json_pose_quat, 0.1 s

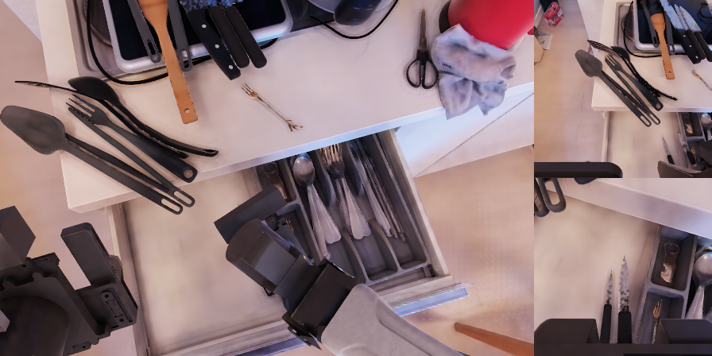R 323 20 143, 50 17 -85, 33 -94 1, 14. L 335 218 395, 71 3 -70, 4 -100 0, 74. Camera 287 39 792, 25 -6 -97, -25 -97 0
{"right": {"position": [0.323, 0.020, 0.143], "rotation": [0.043, -0.948, -0.162, -0.269], "gripper": 0.014}, "left": {"position": [0.335, 0.218, 0.395], "rotation": [0.010, -0.922, -0.017, -0.388], "gripper": 0.074}}

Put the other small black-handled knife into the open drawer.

{"right": {"position": [0.326, 0.055, 0.134], "rotation": [0.038, -0.946, -0.126, -0.297], "gripper": 0.000}, "left": {"rotation": [0.010, -0.922, -0.017, -0.387]}}
